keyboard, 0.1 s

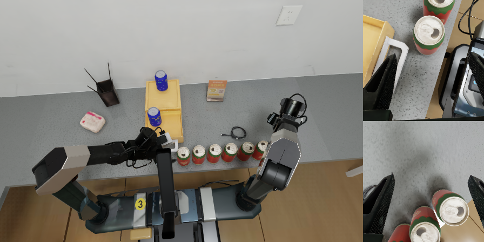R 427 775 442, 40 77 50, 79 -1 -62, 81. L -67 790 317, 64 71 29, 41 0 -91, 81. Camera 978, -2 86 51, 100 2 0

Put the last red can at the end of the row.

esc
